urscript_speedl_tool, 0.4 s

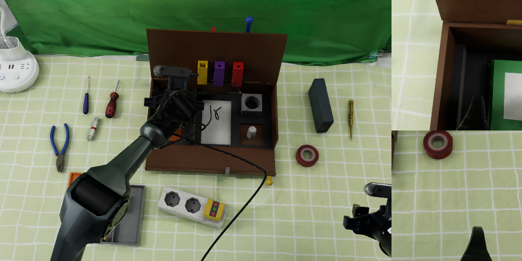R 354 852 213, 3 82 57, 100 1 -6, 47. L -58 962 526, -9 84 54, 99 12 -2, 58. Camera 1027, 0 91 42, 100 0 0

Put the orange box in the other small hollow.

speedl(in_tool([0.000, 0.000, 0.000, 0.00, 0.00, 0.00]), a=5) # right
rq_move(131) # right
speedl(in_tool([0.009, -0.003, -0.045, 0.00, 0.00, 0.00]), a=5) # left
rq_move(107) # left
